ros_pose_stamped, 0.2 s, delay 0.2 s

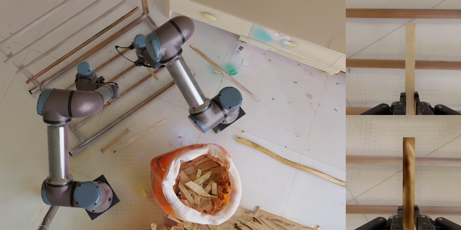R -571 -92 84, 1 0 -100, 3 -100 0, 19. L -540 234 86, 1 0 -100, -3 100 0, 15. Camera 278 -132 2172, -21 15 -97, 57 82 0
right_pose: {position: {x: -0.5711, y: -0.0915, z: 0.0838}, orientation: {x: 1.000, y: 0.015, z: 0.003, w: 0.001}}
right_gripper: {position: 0.0186}
left_pose: {position: {x: -0.5397, y: 0.2335, z: 0.0855}, orientation: {x: -0.016, y: 1.000, z: 0.000, w: 0.003}}
left_gripper: {position: 0.0147}

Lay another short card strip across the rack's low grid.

right_pose: {position: {x: -0.5714, y: -0.0899, z: 0.0420}, orientation: {x: 1.000, y: 0.015, z: 0.002, w: 0.000}}
right_gripper: {position: 0.0000}
left_pose: {position: {x: -0.5390, y: 0.2334, z: 0.0434}, orientation: {x: -0.017, y: 1.000, z: -0.001, w: 0.002}}
left_gripper: {position: 0.0000}
